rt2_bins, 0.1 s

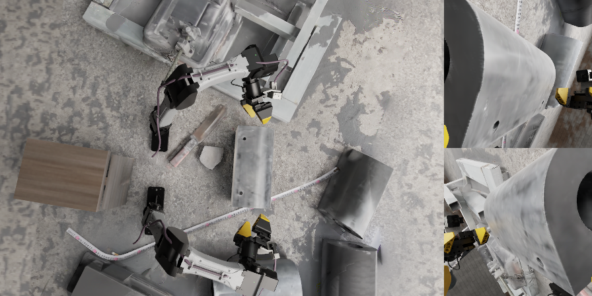R 398 -168 212, 21 83 -52, -41 -41 -81, 92. L 397 206 214, 29 -81 -51, 33 -41 85, 94. Camera 276 -10 1188, -1 10 -100, 100 5 0

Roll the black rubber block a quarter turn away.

1 128 128 128 128 128 128 0 128 128 128 128 128 128 0
